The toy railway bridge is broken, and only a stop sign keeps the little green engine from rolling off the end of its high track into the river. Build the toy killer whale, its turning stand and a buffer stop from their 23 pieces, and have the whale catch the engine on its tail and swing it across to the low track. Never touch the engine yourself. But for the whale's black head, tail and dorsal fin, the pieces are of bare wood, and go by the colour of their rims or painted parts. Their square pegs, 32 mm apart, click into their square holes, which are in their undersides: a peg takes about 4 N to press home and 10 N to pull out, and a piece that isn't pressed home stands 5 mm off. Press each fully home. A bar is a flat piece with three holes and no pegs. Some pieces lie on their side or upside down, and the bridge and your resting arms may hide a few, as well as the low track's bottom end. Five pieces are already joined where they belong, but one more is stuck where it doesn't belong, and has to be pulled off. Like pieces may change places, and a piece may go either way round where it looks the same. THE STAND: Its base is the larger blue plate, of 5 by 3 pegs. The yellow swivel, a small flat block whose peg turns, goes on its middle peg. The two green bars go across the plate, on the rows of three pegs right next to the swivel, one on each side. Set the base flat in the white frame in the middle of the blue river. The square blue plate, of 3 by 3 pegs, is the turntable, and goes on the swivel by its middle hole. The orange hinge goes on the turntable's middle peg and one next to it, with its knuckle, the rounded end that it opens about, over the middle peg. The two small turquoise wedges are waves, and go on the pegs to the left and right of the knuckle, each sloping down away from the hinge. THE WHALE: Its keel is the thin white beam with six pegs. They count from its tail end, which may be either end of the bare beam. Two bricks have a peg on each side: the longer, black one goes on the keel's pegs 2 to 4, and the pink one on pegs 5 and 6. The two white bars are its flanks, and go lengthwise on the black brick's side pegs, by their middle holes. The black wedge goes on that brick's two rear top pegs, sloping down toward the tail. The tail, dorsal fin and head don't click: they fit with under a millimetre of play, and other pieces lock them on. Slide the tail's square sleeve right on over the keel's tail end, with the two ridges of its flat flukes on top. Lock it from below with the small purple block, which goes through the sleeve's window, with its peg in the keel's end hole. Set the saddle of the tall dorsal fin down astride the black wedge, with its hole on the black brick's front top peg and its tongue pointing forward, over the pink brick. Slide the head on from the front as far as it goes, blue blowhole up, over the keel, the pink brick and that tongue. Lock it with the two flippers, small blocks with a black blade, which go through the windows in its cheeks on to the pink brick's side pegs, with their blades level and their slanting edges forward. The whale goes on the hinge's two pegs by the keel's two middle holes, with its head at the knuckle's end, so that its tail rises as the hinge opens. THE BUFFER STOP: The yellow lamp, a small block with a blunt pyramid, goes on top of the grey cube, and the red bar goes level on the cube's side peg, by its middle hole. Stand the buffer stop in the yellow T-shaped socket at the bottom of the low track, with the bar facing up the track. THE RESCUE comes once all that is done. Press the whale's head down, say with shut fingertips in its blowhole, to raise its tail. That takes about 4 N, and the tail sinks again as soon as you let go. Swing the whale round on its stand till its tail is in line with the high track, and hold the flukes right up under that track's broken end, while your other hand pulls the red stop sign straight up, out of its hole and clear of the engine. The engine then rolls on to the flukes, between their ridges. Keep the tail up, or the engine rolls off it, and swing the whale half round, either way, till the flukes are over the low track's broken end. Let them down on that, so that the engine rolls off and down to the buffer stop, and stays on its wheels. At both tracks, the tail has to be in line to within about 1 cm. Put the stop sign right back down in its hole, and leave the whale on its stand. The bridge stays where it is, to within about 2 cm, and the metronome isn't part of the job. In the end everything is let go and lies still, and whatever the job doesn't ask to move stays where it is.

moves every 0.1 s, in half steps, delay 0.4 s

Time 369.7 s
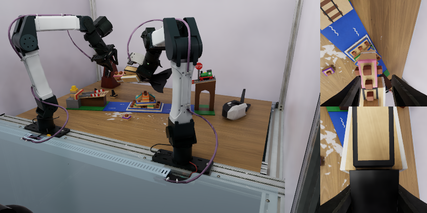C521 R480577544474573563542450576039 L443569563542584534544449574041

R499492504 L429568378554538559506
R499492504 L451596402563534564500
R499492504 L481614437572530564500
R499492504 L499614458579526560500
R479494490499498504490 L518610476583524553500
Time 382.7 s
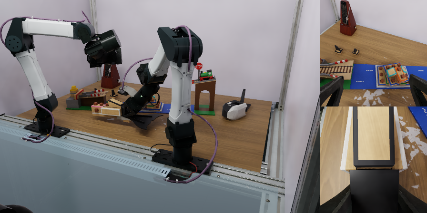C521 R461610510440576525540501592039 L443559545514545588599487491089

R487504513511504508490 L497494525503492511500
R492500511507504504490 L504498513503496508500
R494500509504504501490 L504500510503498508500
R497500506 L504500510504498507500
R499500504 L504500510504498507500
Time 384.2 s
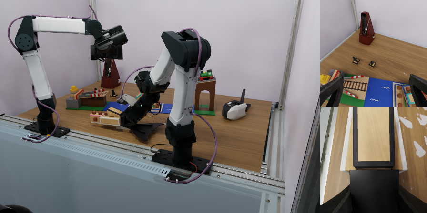C521 R462615500440576526540500592039 L438556560494544590600499507089

R500502503500504500522
R500500503500504500519
R499494501
R499490501
R499490501
R499490501
R513474496
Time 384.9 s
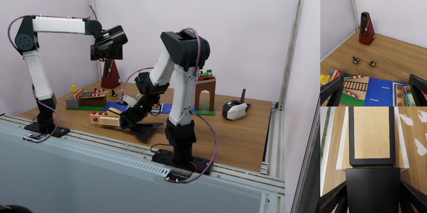C521 R462616500441576526541500591060 L438556560494544590600499507089

R527458490
R546438481
R559432474
R572432467494500497500
R577430464491500497500
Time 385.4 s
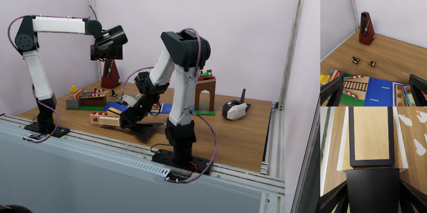C521 R462615500441576527542500591060 L438556560494544590600499507089

R597434466490508496500
R614438466487516496500
R635448467483526497500
R645454469482532499500
R651462474482536502472
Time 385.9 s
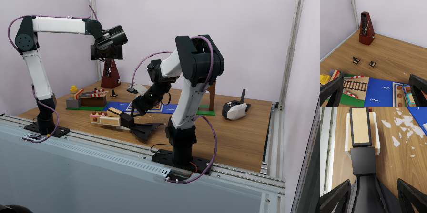C521 R475601499443574535549496587060 L438556560494544590600499507089

R648466480483538503472
R641470495483542506481
R636472512485544507500
R633474535487550507500
R636474552492554506500
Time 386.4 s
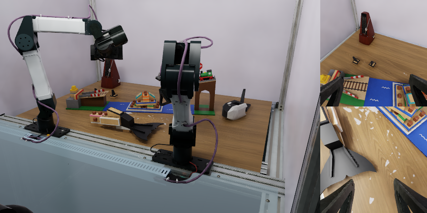C521 R507591499459578548574497567042 L438556560494544590600499507089

R641480570492562503500
R651482586493570502500
R657484600493574499500
R660484608494578497500
R660488614494578497500
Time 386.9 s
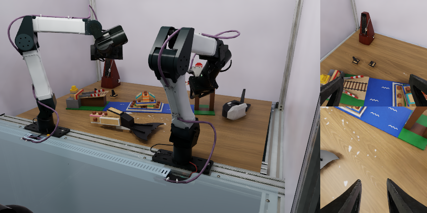C521 R536587505476582553593504537033 L438556560494544590600499507089

R657492617496578496500
R651502617497572497500
R644510616497568497500
R630522607497558497500
R619530599497552497500
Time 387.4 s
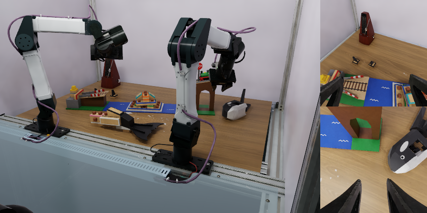C521 R560586521497585553600504500033 L438556560494544590600499507089

R594542581497540497500
R576548568496530499500
R553550549497520500500
R540548539499512499500
R523532522499506499500
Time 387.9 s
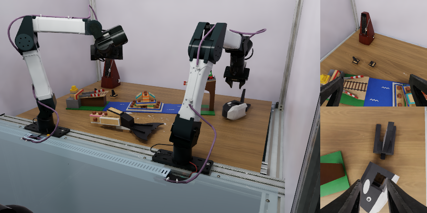C521 R588590545518586547592502460033 L438556560494544590600499507089

R517512517
R514496514503502494500
R513490513504500496500
R511492511
R510494510
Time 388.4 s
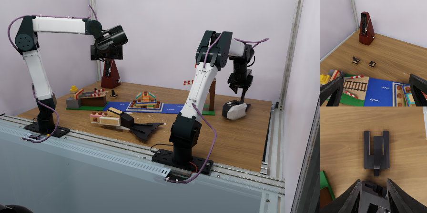C521 R595600553522588542587502451033 L438556560494544590600499507089

R506502506
R503508500
R500510497
R500506497
hold
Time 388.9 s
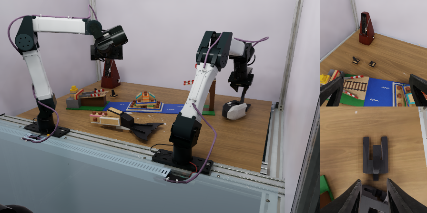C521 R596598555524587544587501451033 L438556560494544590600499507089

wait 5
R506516506
R511530514500498497500
R516544521
R519546527
R517532525
R516518524504500496500
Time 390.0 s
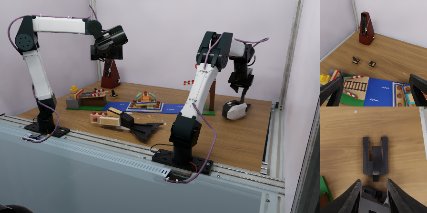C521 R597600555523587543587501451033 L438556560494544590600499507089

R514506525506498494500
R513500524506498494500
R512502522506498494500
R507504518
R507504515
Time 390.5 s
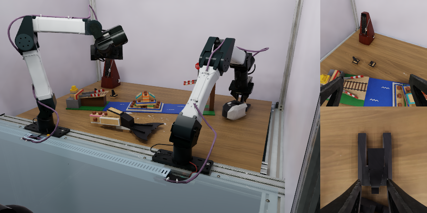C521 R599610557522588542587501451033 L438556560494544590600499507089

R506506517
R506506517
R504502516
R503496514
R502494513
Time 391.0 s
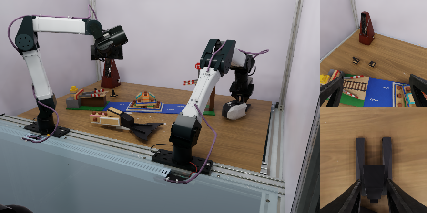C521 R600613559523587543587501451033 L438556560494544590600499507089

R500492511
R500492511
R500492511
R500494508
R500496506
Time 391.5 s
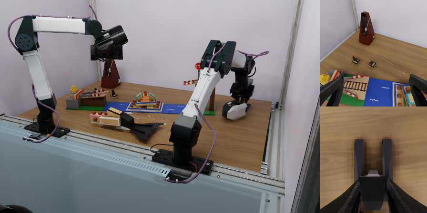C521 R601614560524587543587501451033 L438556560494544590600499507089

hold
hold
hold
R500500500500500500467
R500500500500502500467
R500500500500502500483
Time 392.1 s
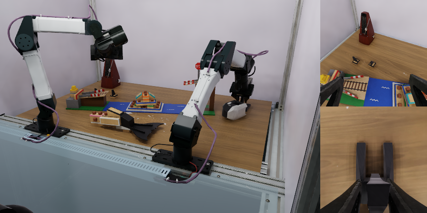C521 R601613561524586544588500452033 L438556560494544590600499507089

R500500500501500501490
R500500500501500501490
R500500500501500501490
R499478499 L492488517500496500500
R499458499 L485476533
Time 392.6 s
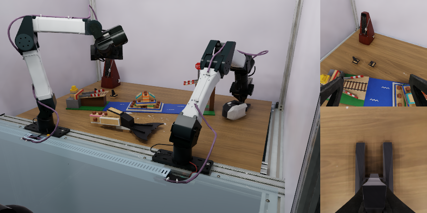C521 R601613561524586544588500452011 L438556560494544590600499507089

R493426502501500499490 L472454560501488499500
R486402500 L467432580501484499500
R467382496503500494490 L463414592503478497500
R449368492503500491490 L462412599501474499500
R428346483506500489490 L463424592500476503500
R418312478510502484490 L461436583496480507500
R411290469515506481490 L464450563494488509500
R405292457517508483490 L465458550494494509500
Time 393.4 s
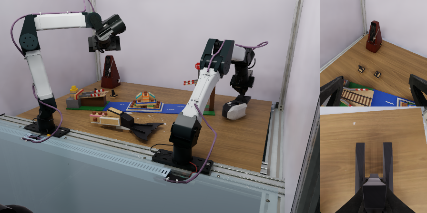C521 R600603564526585545588499453011 L432546574483543589598496520089

R403316445515512487490 L478474526493500507500
R403344433513514490490 L487488510493502507500
R401372423510516496490 L497496500494504506500
R400390414508516497490 L500500497494504506500
R390406401509520503490
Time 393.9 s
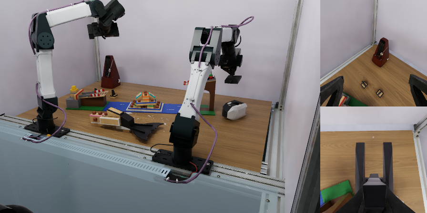C521 R584575564532579551589493455011 L426534590472542586594495533089

R383412391510522504490 L497498497
R373430381510526510490 L497498497
R368446374511530514490
R366488380506534523490
R367526387502540527490 L499496499
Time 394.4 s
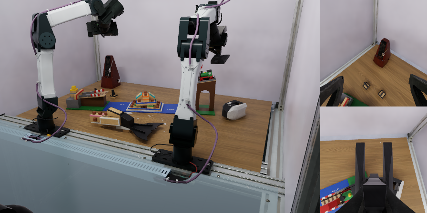C521 R563551555537573557587493451011 L425534591472544585595498533089

R373570412495542531490 L499496499
R380600431488546530490 L499496499
R391618452485546524490
R398624464483546520490
R405638477482542513490
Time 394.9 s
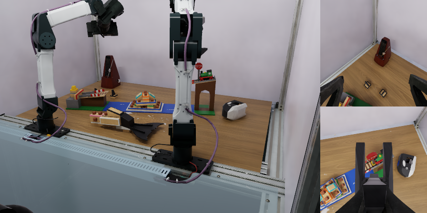C521 R532543538535572560583506445011 L425534591472544585595499532089

R409646481482540507490
R412646478482536502490
R413640480487534499490
R419636480490530496490
R426636475493526493490
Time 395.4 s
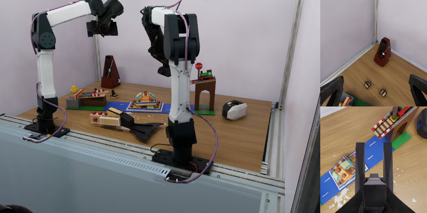C521 R505564533530583547572512432011 L425534591472544585595499532089

R443626472494522489490
R456618471497520489490
R480600475500516489490
R497590477500514489490
R514570483500512489490
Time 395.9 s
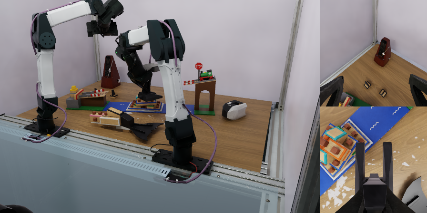C521 R483591531533588534565505424011 L425534591472544585595499532089

R522556488501510487490
R527536490501506487490
R528520488500504489490
R528510486498504487490
R530506484498504487490
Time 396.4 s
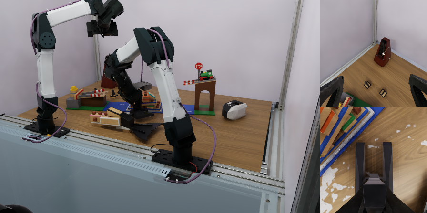C521 R474608528535589531561503421011 L425534591472544585595499532089

R531508483497504486490
R532508481497504486490
R529506481496504487490
R522504483494502492490
R514502486494502494490
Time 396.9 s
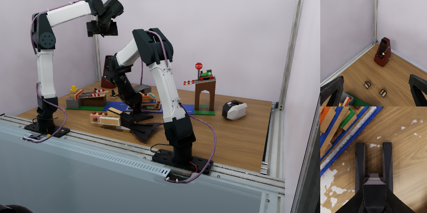C521 R474612529535588532560506420011 L425534591472544585595499532089

R513502487494502497490
R511502489494502497490
R511502489494500497490
R508502489494500497490
R507502487494498497490
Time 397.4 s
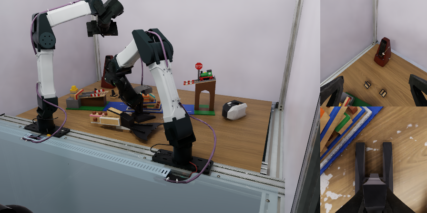C521 R476613529538586533559504420011 L425534591472544585595499532089

R506502489494498497490
R504502490494498497490
R503500494
hold
R494500503
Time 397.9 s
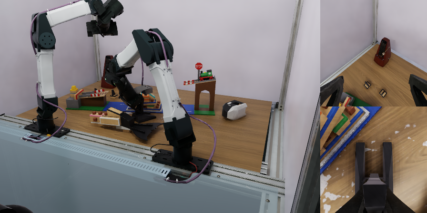C521 R477613528539586532559504419011 L425534591472544585595499532089

R490500507
R490500507
R490500507
R492500509
R493500507
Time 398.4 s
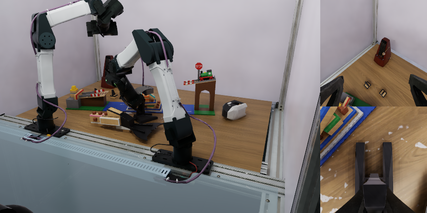C521 R478613526541586530558500419011 L425533591472544585595499532089

R496500504
R500500500500500500490
R500500500500500500522
R499500499500500500522
R500500500500500500520
hold
R500498506
R497498506
R490480499
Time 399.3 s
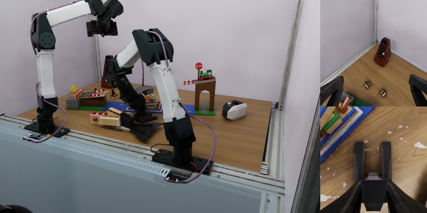C521 R478613526541586529559499419031 L425534591472544585595499532089

R482462493
R472436486
R457414481506502503500
R461398474507500504500
R477390464504500504500
R518380456500494506500 L511512486500502500460
R549368453499488510500 L524526470499504501460
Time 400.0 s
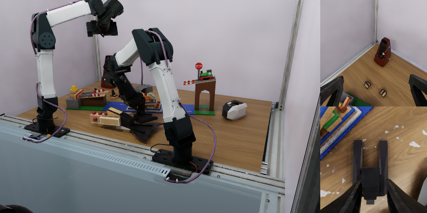C521 R477610524542586528560497420031 L425534591472544585595499532089

R588370449497478514500 L542544443492514503460
R618382448493468513500 L554554424484522504483
R644408447487458510500 L561568403473536510488
R644424453485450510500 L564582389463546512500
R637438457482444510500 L571596379454558516500
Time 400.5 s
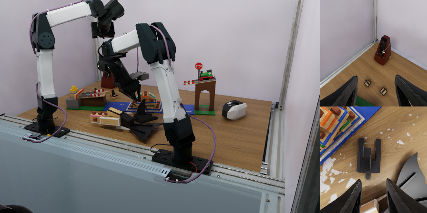C521 R475592518538588530564499423031 L427537589473545585595500530047

R632444459482438510500 L578602375445568519500
R620450463485440510500 L580604375439574522500
R608456463485440510500 L582606373437578525500
R587460471489444509500 L582606370437580525500
R573454479494448509500 L582608365435584526500
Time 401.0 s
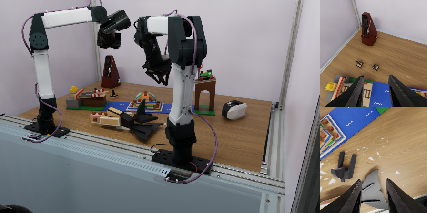C521 R505573509525592530576501435031 L440549570492556582600508504033

R558452489502458507500 L586612360437584525500
R548454494504466504500 L592618360437582525500
R523468503506474503500 L592620366444574523500
R506480508506480503500 L589614374448566519500
R495486514506486503500 L575602394459552513500
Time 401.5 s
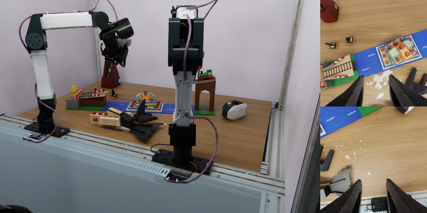C521 R529567501513596523587500451031 L454566548515580558590513458033

R495486517509490503500 L565592413466542509500
R496486518510494501500 L550584443476528505500
R499484518510496501500 L539576466483518503500
R499486518510498501500 L527556478489512500500
R502488516508500500500 L520534483492508500500
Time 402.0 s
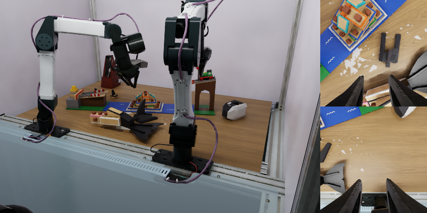C521 R534564499509597522592501461031 L467583529520594528568507427033

R500496511 L517520486492508500500
R502498510 L513516487492506500500
R503498508 L510516487492506503500
R503500506 L508516486492508503500
R501500501 L506516489493506504500
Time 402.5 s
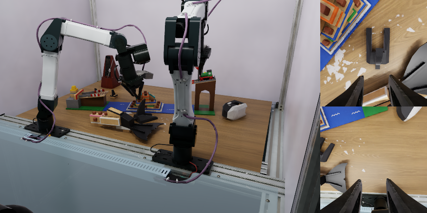C521 R533562500507597525593502463032 L473593523521596520561503421033

L504510493496504501500
L504502496
L503496497
L501496501
L500496503
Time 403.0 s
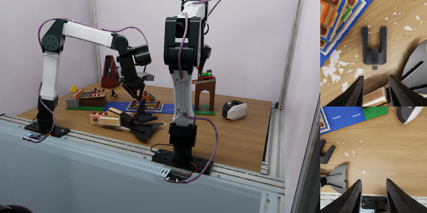C521 R533562501508596526593503463032 L474596522520597516559501419033

L500496503
L500496500
L500496500
L500496500
L500496503
L500496503
L503514508
L504532516
L509550517
L507564518
L507560518
L507556515
L506548511
